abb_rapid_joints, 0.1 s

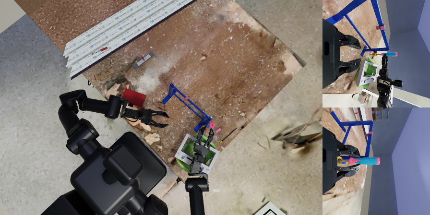R joints -22 -67 56 -116 -52 -22 -22, 529 -177 238, 91 42 1, 42 -91 1, 26. L joints -3 58 -26 -143 51 33 4, 389 21 192, 57 -74 -37, -79 -61 0, 39. Camera 247 -63 1492, 13 13 -98, 72 -69 0
T_ROB_R: MoveAbsJ [-21.8,-67.5,55.8,-115.8,-51.5,-22.1,-22.5], vmax, fine, tool0;
T_ROB_R: g_MoveTo 26.0;
T_ROB_L: MoveAbsJ [-3.5,57.7,-25.6,-142.7,51.2,32.9,4.3], vmax, fine, tool0;
T_ROB_L: g_MoveTo 38.8;

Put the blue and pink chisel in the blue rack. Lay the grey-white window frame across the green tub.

T_ROB_R: MoveAbsJ [-18.5,-63.0,54.9,-110.2,-48.4,-24.1,-20.3], vmax, fine, tool0;
T_ROB_R: g_MoveTo 0.0;
T_ROB_L: g_MoveTo 40.1;
